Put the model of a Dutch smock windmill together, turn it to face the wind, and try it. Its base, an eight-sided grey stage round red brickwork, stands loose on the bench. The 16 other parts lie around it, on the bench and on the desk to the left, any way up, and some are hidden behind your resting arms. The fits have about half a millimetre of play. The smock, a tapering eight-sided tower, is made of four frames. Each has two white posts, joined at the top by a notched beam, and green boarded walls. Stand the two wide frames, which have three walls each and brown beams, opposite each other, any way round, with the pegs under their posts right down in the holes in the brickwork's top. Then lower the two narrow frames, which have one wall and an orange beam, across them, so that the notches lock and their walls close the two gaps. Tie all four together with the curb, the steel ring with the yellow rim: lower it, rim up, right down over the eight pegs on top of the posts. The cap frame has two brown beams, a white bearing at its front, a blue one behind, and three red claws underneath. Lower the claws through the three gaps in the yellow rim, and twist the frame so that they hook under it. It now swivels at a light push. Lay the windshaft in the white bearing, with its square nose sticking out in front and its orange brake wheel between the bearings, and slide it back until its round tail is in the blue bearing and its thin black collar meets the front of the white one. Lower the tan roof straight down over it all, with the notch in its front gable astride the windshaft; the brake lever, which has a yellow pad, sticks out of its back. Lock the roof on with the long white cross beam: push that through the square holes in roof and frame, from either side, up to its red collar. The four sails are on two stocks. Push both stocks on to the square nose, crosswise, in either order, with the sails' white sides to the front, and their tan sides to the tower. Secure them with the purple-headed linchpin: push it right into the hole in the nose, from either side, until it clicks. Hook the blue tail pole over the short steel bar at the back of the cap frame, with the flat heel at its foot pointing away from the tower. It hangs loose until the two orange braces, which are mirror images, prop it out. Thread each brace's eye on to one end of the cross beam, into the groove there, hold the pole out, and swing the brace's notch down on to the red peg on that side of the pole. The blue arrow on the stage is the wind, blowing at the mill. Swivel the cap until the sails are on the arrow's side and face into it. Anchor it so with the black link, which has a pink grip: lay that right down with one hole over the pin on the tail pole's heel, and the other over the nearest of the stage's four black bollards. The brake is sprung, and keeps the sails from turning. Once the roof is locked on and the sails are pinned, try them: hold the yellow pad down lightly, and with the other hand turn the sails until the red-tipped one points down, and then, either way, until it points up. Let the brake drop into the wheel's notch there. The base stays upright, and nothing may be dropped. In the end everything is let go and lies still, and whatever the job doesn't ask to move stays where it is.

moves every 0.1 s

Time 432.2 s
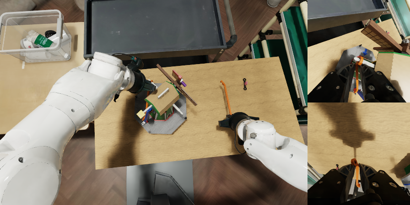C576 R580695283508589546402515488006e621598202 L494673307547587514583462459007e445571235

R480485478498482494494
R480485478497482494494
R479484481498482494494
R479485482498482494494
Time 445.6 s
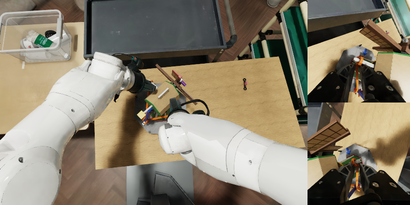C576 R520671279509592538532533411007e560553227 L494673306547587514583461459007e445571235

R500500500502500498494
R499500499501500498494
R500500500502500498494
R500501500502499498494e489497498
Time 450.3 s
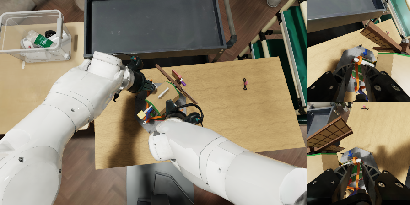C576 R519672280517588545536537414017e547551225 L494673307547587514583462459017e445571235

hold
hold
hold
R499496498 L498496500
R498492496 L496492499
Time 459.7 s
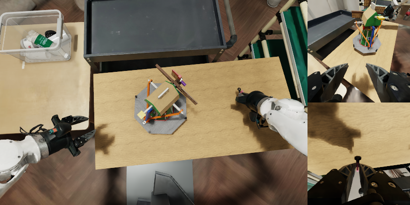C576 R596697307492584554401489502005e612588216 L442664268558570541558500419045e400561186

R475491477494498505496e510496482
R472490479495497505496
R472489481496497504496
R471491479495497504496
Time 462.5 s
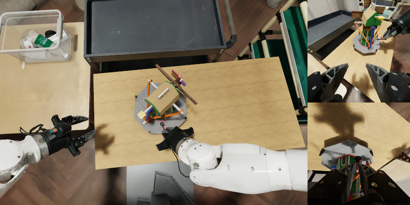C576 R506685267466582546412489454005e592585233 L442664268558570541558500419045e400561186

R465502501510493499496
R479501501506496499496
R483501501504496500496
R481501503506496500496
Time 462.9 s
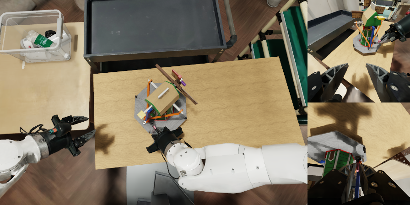C576 R496686267463577551415494447005e584588238 L442664268558570541558500419045e400561186

R480501501506496500496
R485501501504497500496
R490504502503498500496
R493506503503499500496
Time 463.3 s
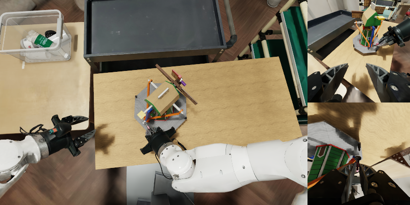C576 R491687268460574554418498443005e578590241 L442664268558570541558500419045e400561186

R496507502502499499496
R497506501502499499496
R497505502
R497505501501499500496e499508501
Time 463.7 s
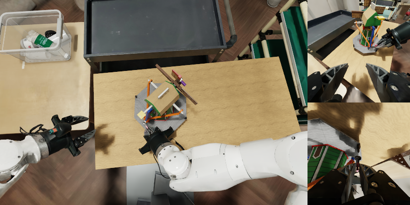C576 R489690268460573556418500442005e575592242 L442664268558570541558500419045e400561186

R497505502e499508501
R497504502501499500496
R497501502
hold
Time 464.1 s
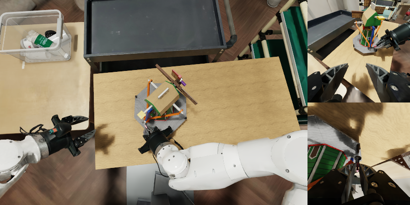C576 R488691269460572556419500441005e575594242 L442664268558570541558500419045e400561186

hold
hold
R500500500501501501496
R500500500501503501496
R501501499501504500496
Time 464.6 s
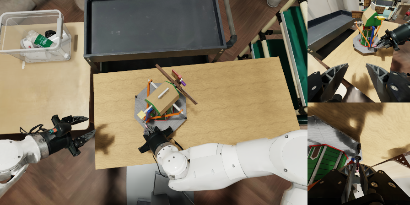C576 R489691269461571558417501444005e574595243 L442664268558570541558500419045e400561186

R499500499501504501496
R499501499501504502496
R499502500501504501496
R499503500
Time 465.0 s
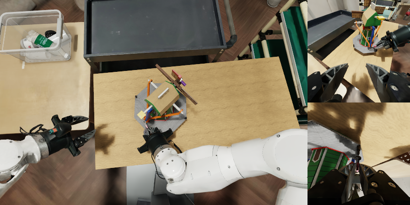C576 R489692269464570561414501448005e573597243 L442664268558570541558500419045e400561186

R499503501
R500504501
R500506500
R500506500
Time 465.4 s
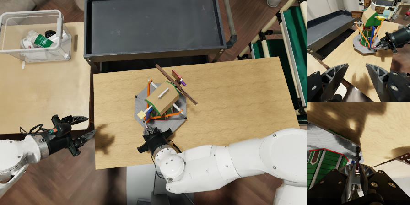C576 R489694269464570561414500449005e572598244 L442664268558570541558500419045e400561186

R500504500
R500504501
R500506501
R501506500
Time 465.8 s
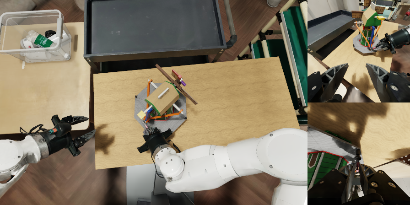C576 R489696270464570561414500449005e571600244 L442664268558570541558500419045e400561186

R501504500
R500504500
R500503501
hold
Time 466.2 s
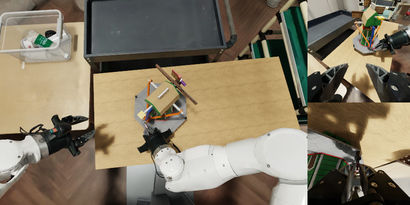C576 R489697270464570561414500449005e571600244 L442664268558570541558500419045e400561186

hold
R500500500
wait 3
R500500500500500500517
R500500500500500500517
R500500500500500500513
hold
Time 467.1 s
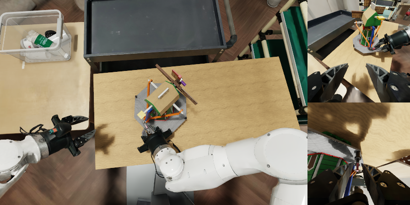C576 R489697270464570561414500449020e571600244 L442664268558570541558500419045e400561186

hold
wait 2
R501497497
R503494495
R507487489
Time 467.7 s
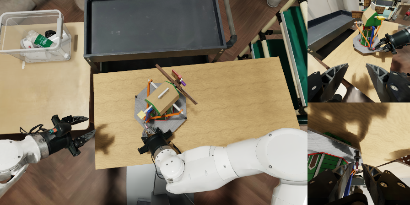C576 R490695268464570561414500449021e572599243 L442664268558570541558500419045e400561186

R510481484
R517481487498502501500
R523482492496504501500
R529486499494507501524
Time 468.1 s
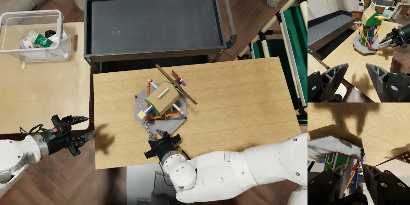C576 R498688264466572560412498453026e581593240 L442664268558570541558500419045e400561186

R529488503494508502524
R530488506494508502513
R529489505494507501500
R530489506494508501500
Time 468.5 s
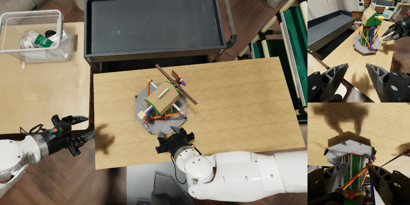C576 R511684267472577557407492464044e593589233 L442664268558570541558500419045e400561186

R530490505493508502500e532496475
R531489506494508502500e532498473
R529488506494508502500
R528488506494508502500
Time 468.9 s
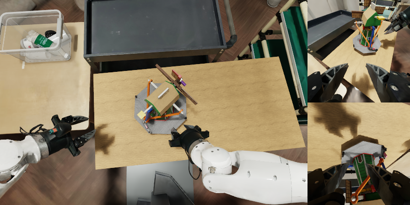C576 R524681269477583551404488477044e606587223 L442664268558570541558500419045e400561186

R529488507494508502500
R531489508494509502500
R531489508494509502500
R531489507494508501500
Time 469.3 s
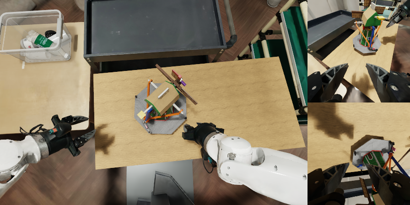C576 R536676272481587545402484490044e614586213 L442664268558570541558500419045e400561186

R531489508494508501500
R531489508494509502500e514508477
R532489508494509502500e512510479
R531489508495509502500
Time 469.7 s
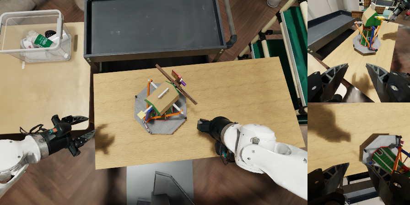C576 R549673275485591538402482504044e619588204 L442664268558570541558500419045e400561186

R531488509495509501500
R530488508494508501500
R530487509494508502500
R519492506497505501500
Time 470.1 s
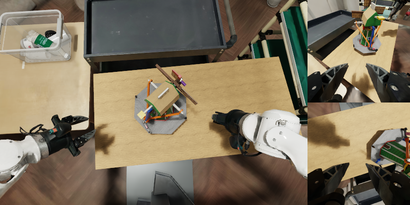C576 R561669278487594531403482516044e621589200 L442664268558570541558500419045e400561186

R516493506498505501500
R518493504497505501500
R520492506497506501500
R511495503498503501500
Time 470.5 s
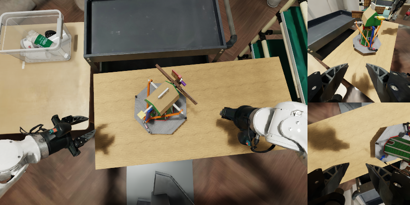C576 R568667279488595527405482523044e621589199 L442664268558570541558500419045e400561186

R509495503499502501500
R509495502498503501500
R510495503499503500500
R508496503499502500500e501505499
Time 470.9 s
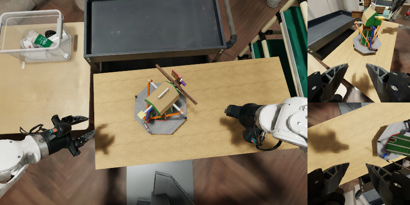C576 R571666280489596525405482527044e622589198 L442664268558570541558500419045e400561186

R506496502
R506498502499502501500
R506498501
R506497501499501501500
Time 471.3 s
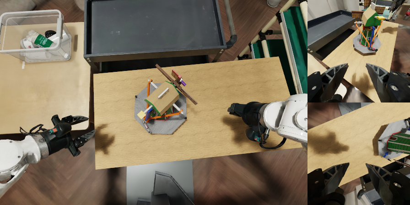C576 R574665281489596524406482529044e622590198 L442664268558570541558500419045e400561186

R504497501
R502497502
R501498501
hold
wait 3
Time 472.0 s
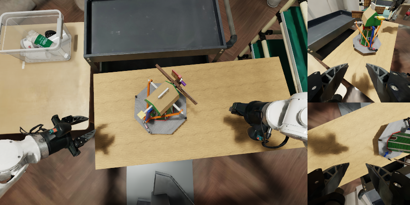C576 R574665281488596524406481530044e622590198 L442664268558570541558500419045e400561186

hold
hold
hold
hold
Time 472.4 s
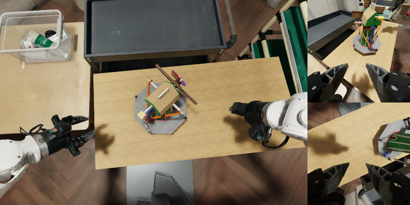C576 R575664281488596524406481530044e622590198 L442664268558570541558500419045e400561186

hold
hold
hold
hold
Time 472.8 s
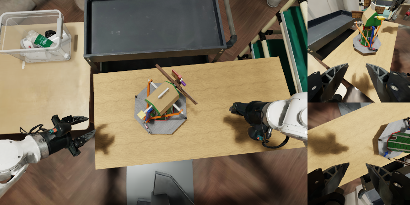C576 R575664281488596524406481530044e622590198 L442664268558570541558500419045e400561186

hold
hold
hold
hold
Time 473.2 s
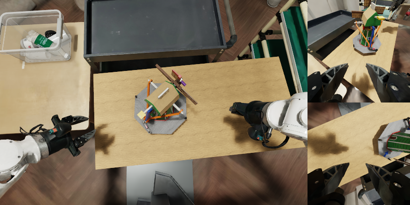C576 R575664281488596524406481530044e622590198 L442664268558570541558500419045e400561186

done
